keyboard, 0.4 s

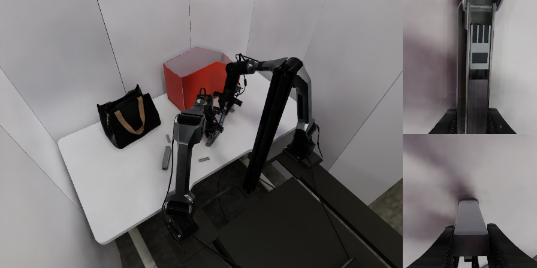R 114 891 866, -16 95 -27, 85 -1 -53, 23. L 43 951 763, 12 99 -7, 85 -14 -51, 20. Camera 992, 0 78 63, 100 0 0

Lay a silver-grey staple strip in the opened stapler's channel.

R> x5 L> a8 r20 s15 i8 j3 z9
